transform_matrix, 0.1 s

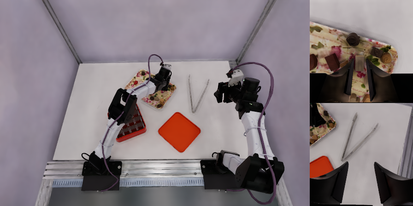R 331 -314 219, 83 23 -51, 26 -97 0, 61. L 514 -30 28, 67 -23 -71, -31 -95 2, 30. Camera -158 17 966, 50 1 -87, -1 -100 -2
right matrix: 0.494 0.260 0.830 0.331 0.130 -0.966 0.225 -0.314 0.860 -0.003 -0.511 0.219; gripper: 0.061
left matrix: 0.678 -0.308 0.667 0.514 -0.206 -0.951 -0.230 -0.030 0.706 0.019 -0.708 0.028; gripper: 0.030

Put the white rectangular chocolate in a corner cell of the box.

right gripper: 0.060
left matrix: 0.678 -0.307 0.668 0.514 -0.203 -0.951 -0.232 -0.030 0.706 0.022 -0.708 0.028
